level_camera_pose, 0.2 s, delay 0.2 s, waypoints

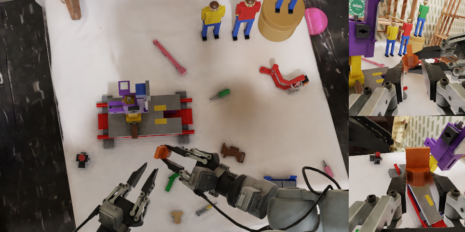R -17 1196 216, -80 36 48, 35 -38 86, 28. L -51 1175 176, 51 10 85, 84 -27 -47, 22. Camera 1359, 0 97 24, 100 0 0
R496799304420536548535462586028 L487794294551510585584473453022

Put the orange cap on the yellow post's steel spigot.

R496799304421537549535462586000 L488794295551511585584472454020
